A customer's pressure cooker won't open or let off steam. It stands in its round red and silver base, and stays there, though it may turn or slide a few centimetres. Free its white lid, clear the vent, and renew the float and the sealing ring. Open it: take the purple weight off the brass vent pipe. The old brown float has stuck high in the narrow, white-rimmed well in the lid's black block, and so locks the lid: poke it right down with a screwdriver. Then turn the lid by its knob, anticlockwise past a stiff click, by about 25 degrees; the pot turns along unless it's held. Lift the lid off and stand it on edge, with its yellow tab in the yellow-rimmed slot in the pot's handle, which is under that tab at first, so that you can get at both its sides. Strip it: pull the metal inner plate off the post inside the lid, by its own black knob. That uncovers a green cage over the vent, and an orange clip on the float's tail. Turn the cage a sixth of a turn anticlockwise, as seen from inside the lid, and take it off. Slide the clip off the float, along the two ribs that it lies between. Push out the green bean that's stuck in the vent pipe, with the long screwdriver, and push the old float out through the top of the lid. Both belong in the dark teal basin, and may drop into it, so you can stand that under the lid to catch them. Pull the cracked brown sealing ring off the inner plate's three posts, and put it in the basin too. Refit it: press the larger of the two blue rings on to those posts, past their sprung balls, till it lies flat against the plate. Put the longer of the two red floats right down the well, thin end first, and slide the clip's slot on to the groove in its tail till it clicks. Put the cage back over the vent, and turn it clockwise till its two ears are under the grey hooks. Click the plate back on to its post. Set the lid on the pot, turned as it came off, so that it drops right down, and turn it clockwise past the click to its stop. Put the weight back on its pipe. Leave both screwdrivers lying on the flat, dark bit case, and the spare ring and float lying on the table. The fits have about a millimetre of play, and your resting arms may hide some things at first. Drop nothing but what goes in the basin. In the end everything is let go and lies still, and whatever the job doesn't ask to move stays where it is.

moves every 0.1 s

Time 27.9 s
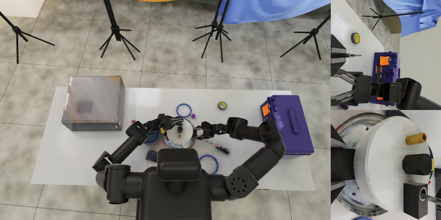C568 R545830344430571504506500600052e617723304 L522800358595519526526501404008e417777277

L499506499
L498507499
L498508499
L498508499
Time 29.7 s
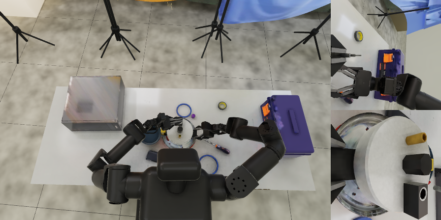C568 R545830344430571504506500600052e617723304 L518794354593528523523502403008e410773278

L481500478500506517492
L480504476500507518492
L480504476500507518492
L480509474500507517493
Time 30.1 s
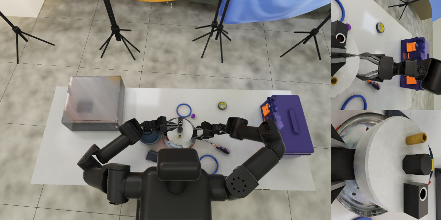C568 R545830344430571504506500600052e617723304 L510797345585551515513507401008e401765280

L480512474501507517493
L488509483500504511492
L490510485500503509492
L485519480500504512493
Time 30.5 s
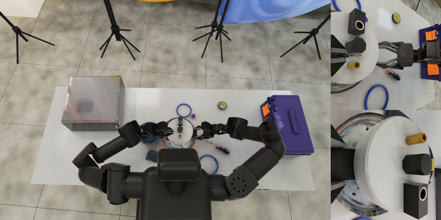C568 R545830344430571504506500600052e617723304 L504802337575566510506509401008e396761280

L486518480500504512493
L487519480500504511493
L486522479500504512492
L484525477499504512492
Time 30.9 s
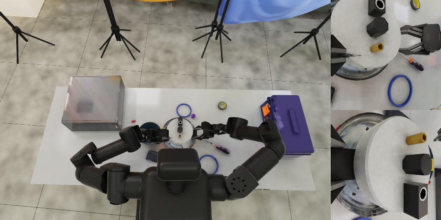C568 R545830344430571504506500600052e617723304 L497811329563578507499510400008e394758281

L485524478499505512492
L483525478500505514492
L486520480500504512492
L486520479499504512493e503502503
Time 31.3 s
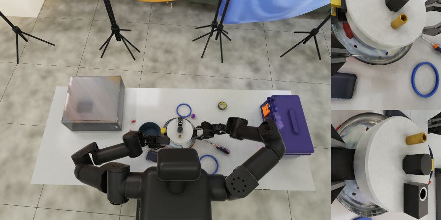C568 R545830344430571504506500600052e617723304 L492820322550587504492509401008e394757282

L483522479500505515493
L490515483500504511492
L490514483499505511492
L483519482500506515492
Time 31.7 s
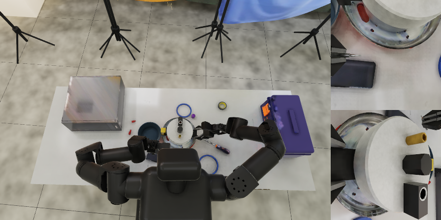C568 R545830344430571504506500600052e617723304 L484829314530596502484507402008e396758285

L490512486500504510493
L491510487499504509492
L488512488500504511492
L489513487500504511492
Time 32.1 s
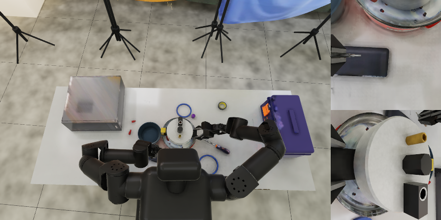C568 R545830344430571504506500600052e617723304 L479834309515599501477504403008e400758290

L493508492500503506493
L494506494500502505493
L493507495500502506493
L494507494500502506493
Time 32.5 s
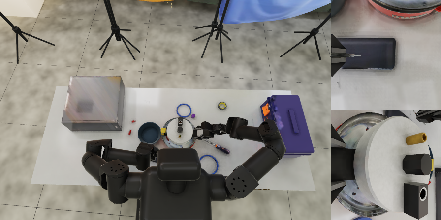C568 R545830344430571504506500600052e617723304 L477837306508600500474502403008e402759294

L494505496500501505493e506504501
L496505496500502504493e504505499
L496506494499501504493
L495505494499501504493
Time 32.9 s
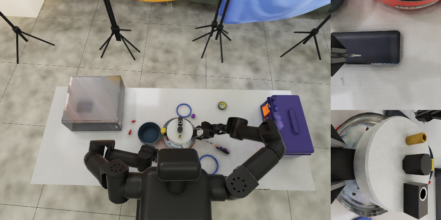C568 R545830344430571504506500600052e617723304 L474839304500600500472500404008e405760295

L495504497500501503492
L497503498
L499501499
hold
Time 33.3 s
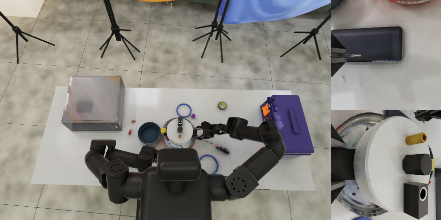C568 R545830344430571504506500600052e617723304 L474840303498600500471499404008e406761295

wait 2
L500509501501499501493
L500516501
L500517499
L500513500500498500492
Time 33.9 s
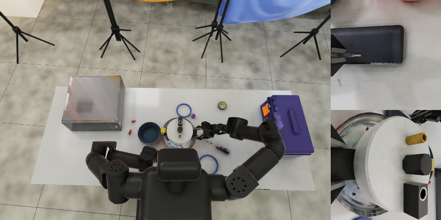C568 R545830344430571504506500600052e617723304 L474845304498600501472501404008e407763294

L501510499
L501508499
L500508499
L499508500e501507489
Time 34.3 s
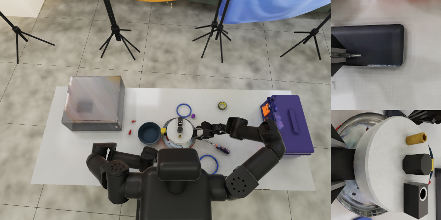C568 R545830344430571504506500600052e617723304 L474848304498600502473501404008e407765291

L500507499e501508488
L499508497
L499506499
L499503500500500501514
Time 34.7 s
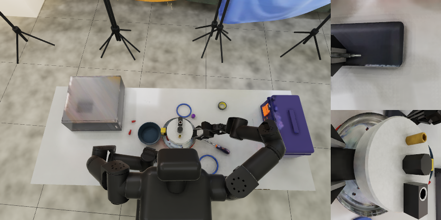C568 R545830344430571504506500600052e617723304 L474850304498600501473501404009e407766289

L499501500500500501510
L499501499500500500507
hold
hold
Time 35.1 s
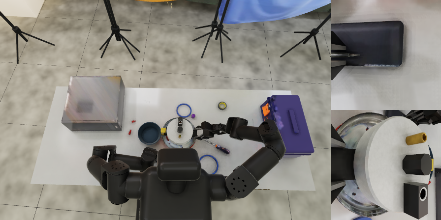C568 R545830344430571504506500600052e617723304 L474851304497600502473501404017e407766288

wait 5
L500485501499497498500
L499471502499494496500
L498475506499489492536
L497484506498486489536
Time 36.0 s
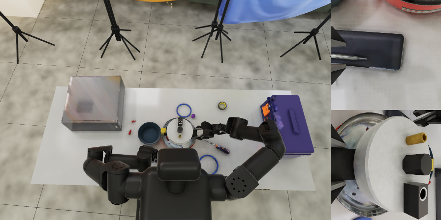C568 R545830344430571504506500600052e617723304 L474842305506600500484500401037e402764285

L495489505497484488525
L496489505497484488507
L495489506497484489500
L495489506497484489500
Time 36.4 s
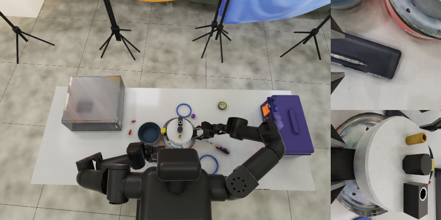C568 R545830344430571504506500600052e617723304 L472838307523597498506496400053e396764271

L495489507497484489500e495501462
L494489506497484489500e498502462
L495490504497484489500
L495490506497484489500
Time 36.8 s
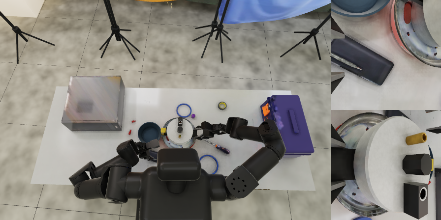C568 R545830344430571504506500600052e617723304 L471833309539592500527489404053e395764257

L497488507498483489500
L498486509498483490500
L503481512498483493500
L506477516499483496500
